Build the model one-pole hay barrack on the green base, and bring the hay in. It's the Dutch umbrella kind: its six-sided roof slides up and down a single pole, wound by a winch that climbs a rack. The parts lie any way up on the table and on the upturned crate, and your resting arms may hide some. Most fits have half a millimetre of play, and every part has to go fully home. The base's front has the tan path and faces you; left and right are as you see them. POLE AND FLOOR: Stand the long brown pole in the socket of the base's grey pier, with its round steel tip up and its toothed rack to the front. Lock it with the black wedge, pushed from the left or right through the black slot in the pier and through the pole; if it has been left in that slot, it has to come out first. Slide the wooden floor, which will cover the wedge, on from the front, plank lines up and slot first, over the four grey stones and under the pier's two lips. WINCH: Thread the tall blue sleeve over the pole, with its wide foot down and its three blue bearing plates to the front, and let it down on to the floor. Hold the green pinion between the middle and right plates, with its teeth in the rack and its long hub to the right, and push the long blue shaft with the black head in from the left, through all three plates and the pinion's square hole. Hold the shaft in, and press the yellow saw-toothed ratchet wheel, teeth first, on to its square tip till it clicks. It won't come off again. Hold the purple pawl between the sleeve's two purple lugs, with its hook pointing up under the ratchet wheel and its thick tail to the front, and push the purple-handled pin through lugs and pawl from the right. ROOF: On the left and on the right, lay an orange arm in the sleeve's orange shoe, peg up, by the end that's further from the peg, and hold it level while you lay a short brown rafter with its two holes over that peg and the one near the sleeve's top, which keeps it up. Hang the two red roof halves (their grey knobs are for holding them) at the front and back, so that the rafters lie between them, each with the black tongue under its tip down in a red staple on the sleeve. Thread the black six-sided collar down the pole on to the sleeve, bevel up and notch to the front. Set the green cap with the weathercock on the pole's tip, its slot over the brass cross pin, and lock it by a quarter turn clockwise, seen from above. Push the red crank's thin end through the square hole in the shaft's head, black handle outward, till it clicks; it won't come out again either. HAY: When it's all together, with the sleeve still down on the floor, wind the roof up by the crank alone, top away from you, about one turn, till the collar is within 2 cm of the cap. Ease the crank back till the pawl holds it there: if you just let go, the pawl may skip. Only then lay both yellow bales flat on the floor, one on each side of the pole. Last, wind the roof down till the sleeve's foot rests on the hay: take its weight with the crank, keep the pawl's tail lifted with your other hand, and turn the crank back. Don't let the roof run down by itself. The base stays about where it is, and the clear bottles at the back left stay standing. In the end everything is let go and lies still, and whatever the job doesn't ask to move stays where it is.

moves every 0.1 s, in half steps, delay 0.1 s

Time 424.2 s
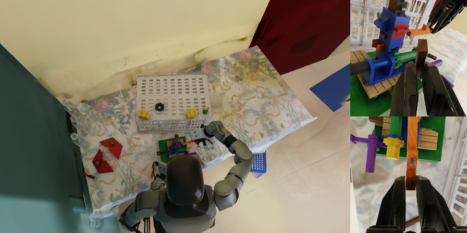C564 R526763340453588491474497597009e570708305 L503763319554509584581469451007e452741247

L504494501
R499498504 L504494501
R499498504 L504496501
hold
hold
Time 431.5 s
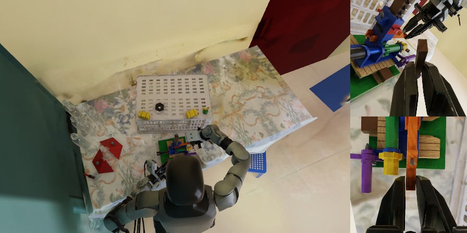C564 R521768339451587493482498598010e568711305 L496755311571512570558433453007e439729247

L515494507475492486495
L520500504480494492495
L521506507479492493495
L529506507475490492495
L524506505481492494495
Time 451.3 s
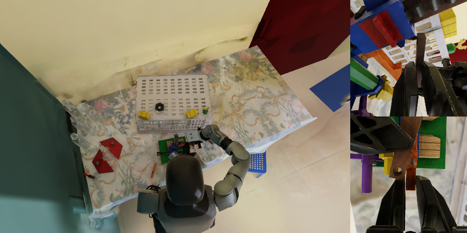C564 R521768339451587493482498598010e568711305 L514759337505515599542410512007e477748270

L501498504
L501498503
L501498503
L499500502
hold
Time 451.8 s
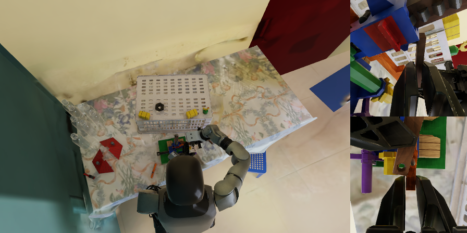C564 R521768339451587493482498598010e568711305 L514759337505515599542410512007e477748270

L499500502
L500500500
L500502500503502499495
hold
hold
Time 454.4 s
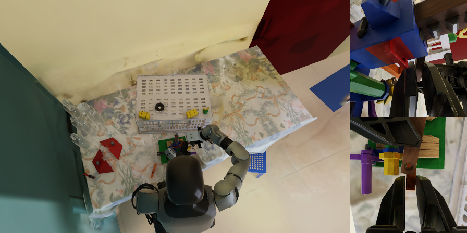C564 R521768339451587494483498598010e568711305 L514760339525517595541409506007e466746272

L501496503
L501496503
L501496503
L499496502
hold
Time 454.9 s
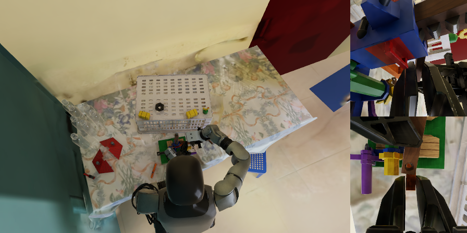C564 R521768339451587494483498598010e568711305 L514760339525518595541409507007e466746273

hold
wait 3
L501498503494500498500
L503500503488500498500
L501500504490498499500
L501498504498496499500
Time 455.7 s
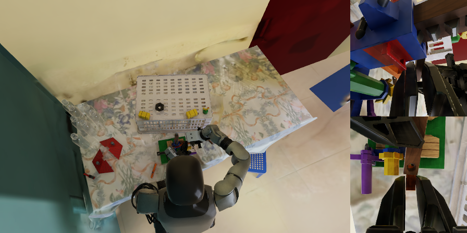C564 R521768339451587494483498598010e568711305 L514760339525523594540409511007e466746273

L499500502501498503500
hold
L498504499500500508500
L498504499499500510500
L499506497498500512500
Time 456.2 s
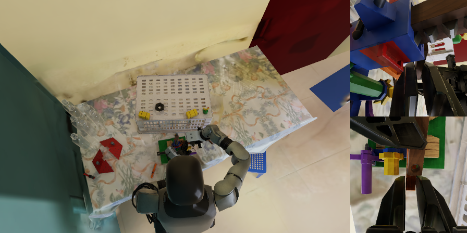C564 R521768339451587494483498598010e568711305 L514760339524524594542410512007e466746274

L499506497500502513500
L497506497500502515500
L497506497500500515500
L497506497498500512500
L496508499500498508500
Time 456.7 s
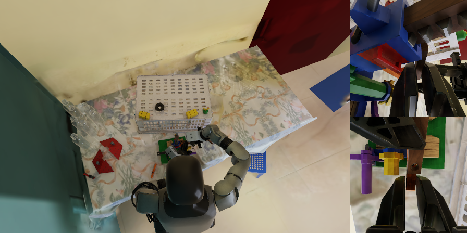C564 R521768339451587493482498598010e568711305 L514760339523526594549414512007e466746275

L496508499498500506500
L496508499
L496506499
L494508498
L495508496
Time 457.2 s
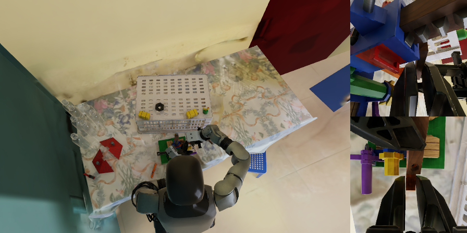C564 R521768339451587494483498598010e568711305 L514760339523527594551415512007e466745276

L497506497
L497506497
L497506497
L496506499
L496506499
L494508498
L494508498
L497506497
L496506499497498503490
R499502502 L496504499496498505494
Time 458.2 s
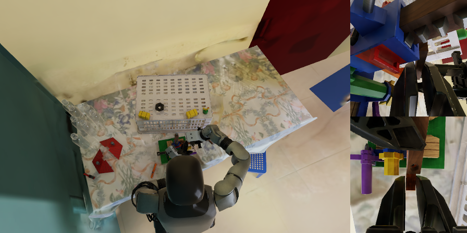C564 R521768339451587494483498598010e568711305 L514760339523527594551415512007e465745276

R499504502 L496506499496498505494
R499504502 L494508498
L494508498
L494510498
L492510498
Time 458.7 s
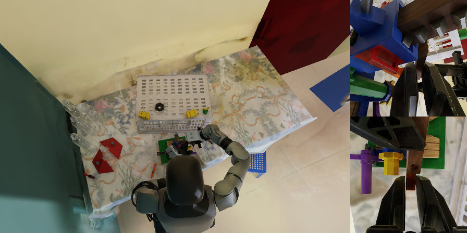C564 R521768339451587493482498598010e568712305 L514760339522528593552416513007e465745276

L492512498
L492514498
L490514497
L490516497
L490518497
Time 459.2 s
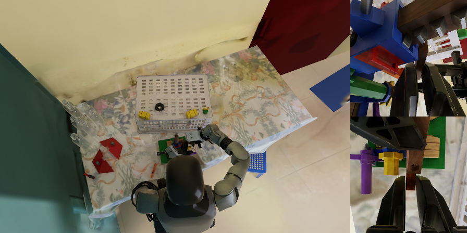C564 R521768339451587493482498598009e567712305 L514760339523527594552415511007e465745276

L489518496
L489518496495496503495
L490516497495496503495
L491516495495496503495
L489518496495496503495
L489518496495496503495
L489518496494496505495
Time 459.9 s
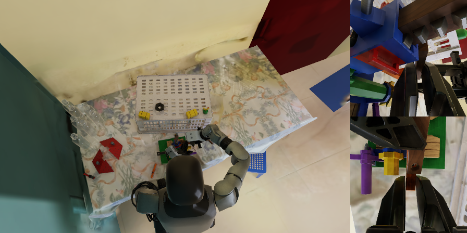C564 R521769339451587493482498598009e567712305 L514760339523526594552415511007e465745276

L489518496494496505495
L489518496495496503495
L490516497495496503495
L489518496495496503495
L489518496494496505495
L489518496494496505495
L489518496494496505495
L490516497495496503495
L493510496492498504495
L497504495492498504495
L500500494493500502495
L501498496
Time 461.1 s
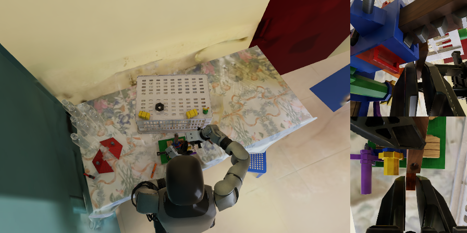C564 R521769339451587493482498598009e567712305 L514761339522529593552416514007e465745276

L501496496
hold
L501500496
L499502497
L496502499
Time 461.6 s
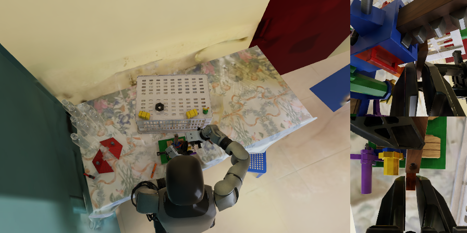C564 R521769339451587493482498598009e567712305 L514761339522530593553416515007e465745276

L496502499
L496504499
L497506501
L498508499
L497510497
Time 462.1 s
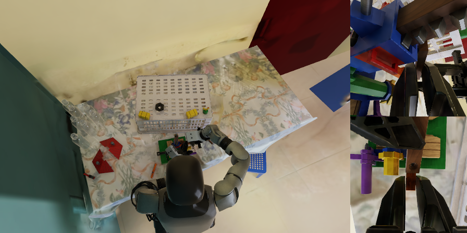C564 R521769339451587493482498598009e567712305 L514760339523529593553416513007e465745276

L495510496
L494510494
L491510495
L490510497
L494510498
